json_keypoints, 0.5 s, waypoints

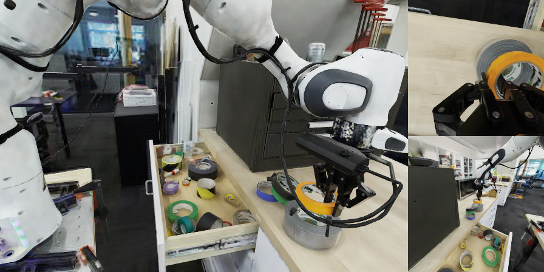R 643 -300 110, -1 1 -100, 9 100 1, 19. Camera 166 -535 443, 44 82 -36, 89 -46 4
{"arm": {"points": [643.9, -301.4, 230.1, 641.3, -320.1, 109.9, 644.9, -280.8, 110.2]}}

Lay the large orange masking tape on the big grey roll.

{"arm": {"points": [643.3, -301.2, 202.1, 642.1, -310.8, 82.0, 643.9, -290.9, 82.1]}}
